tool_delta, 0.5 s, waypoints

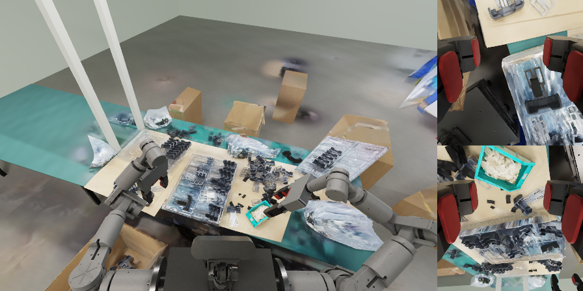R 334 1000 533, -31 93 22, -58 0 -81, 106. L -334 1046 621, -12 99 9, 58 0 81, 106. Camera 1238, 2 71 70, 100 -3 0

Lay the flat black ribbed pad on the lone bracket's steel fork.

done
